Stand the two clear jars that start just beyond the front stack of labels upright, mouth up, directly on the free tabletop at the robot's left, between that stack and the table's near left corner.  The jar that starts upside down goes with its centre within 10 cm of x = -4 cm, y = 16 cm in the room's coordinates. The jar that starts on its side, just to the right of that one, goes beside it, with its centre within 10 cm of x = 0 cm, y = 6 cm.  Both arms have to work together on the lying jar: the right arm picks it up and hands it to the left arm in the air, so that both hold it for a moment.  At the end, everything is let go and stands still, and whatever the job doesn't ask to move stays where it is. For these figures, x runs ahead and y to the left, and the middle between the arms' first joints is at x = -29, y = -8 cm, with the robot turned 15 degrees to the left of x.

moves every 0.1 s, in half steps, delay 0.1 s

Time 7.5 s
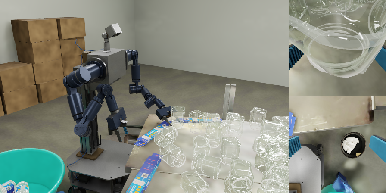C519 R464686603528596493470502405091e403664588 L555705689549538422415500447084e486677813

L498476505
L498476505
L496476506
L496476508
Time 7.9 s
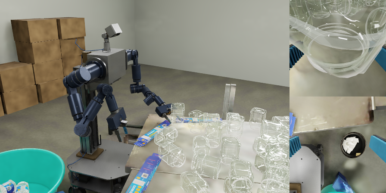C519 R464686603528596493470502405091e403664588 L554700690549538422415500447085e489676815

L496476508
L496476506
L498476505e494502500
L499486503e490504497
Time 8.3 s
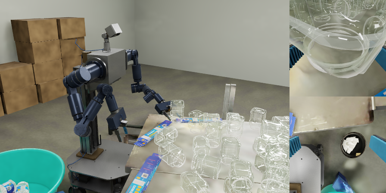C519 R464686603528596493470502405091e403664588 L554695691550537422415500447085e490676817

L498496501
hold
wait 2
Le503498501
L502498499501502497490e501500502
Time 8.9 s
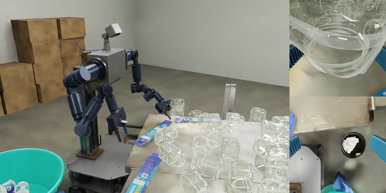C519 R464686603528596493470502405091e403664588 L554694691549537422415500447085e490676817

L504496501502504493490e499500503
L505492502500504489490e495502504
L507490502501506485490e493502505
L510488503502508482490e493502505
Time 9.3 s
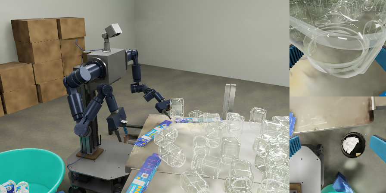C519 R464686603528596493470502405091e403664588 L554692692550535420414505449085e489676817

L512488504503510478490e492502507
L512486504503510473490e490504508
L511484507504508471490e488504507
L512482510504510469490e486504509
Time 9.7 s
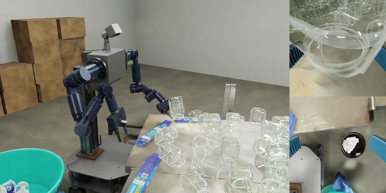C519 R464686603528596493470502405091e403664588 L557689693550527418414525456085e487677819

L513482512504510464490e486504509
L511480513505510462490e484504510
L510480516508510459490e484504510
L511478519506508457490e483504511
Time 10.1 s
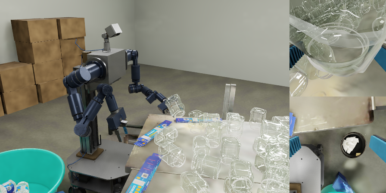C519 R464686603528596493470502405091e403664588 L560684696550516415421550464084e483678821

L508480523507508455490e481504511
L505480526510508452490e481504511
L504480528510506450490e481504511
L502482529510506450490e479504512
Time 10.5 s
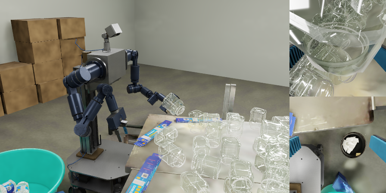C519 R464686603528596493470502405091e403664588 L561680701549504413444578473084e479679823

L499482532510506450490e481502513
L496482536512504445490e479502514
L492484537511502443490e477504513
L488486538510502445490e477502513
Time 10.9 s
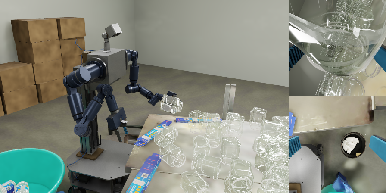C519 R464686603528596493470502405091e403664588 L560676708545492411479596481084e475680826

L485488540512500445490e475502513
L481488541511498443490e475502513
L477490542511498443490e475502513
L476492545512498445490e477500513
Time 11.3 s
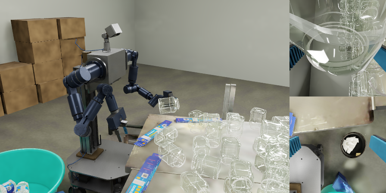C519 R464686603528596493470502405091e403664588 L556674717541482411521597490084e469680828

L471494544510498445490e477500513
L469496543510496445490e476500511
L467496544511496447490e476500511
L465498544510496450490e476498511
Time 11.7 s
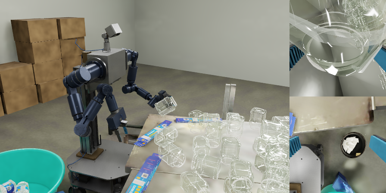C519 R464686603528596493470502405091e403664588 L551673725535475410554584497084e465680830

L462498543509496448490e478498510
L462498541508496450490e480498509
L461500540506494453490e480498509
L463502539506494457490e480498509
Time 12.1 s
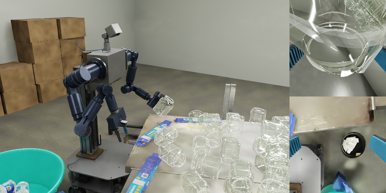C519 R464686603528596493470502405091e403664588 L542673735527468409584554506084e460680833

L462502537505496460490e482498509
L464500534505496460490e484498508
L465500534504496464490e485498505
L467502531503496467490e485498505
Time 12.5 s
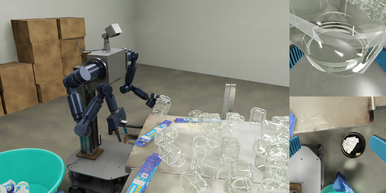C519 R464686603528596493470502405091e403664588 L534673743520465409596527510084e456679834

L470502528502496470490e488498507
L473500525501496474490e489498506
L476500521501498478490e489498504
L479500518501498480490e492498503
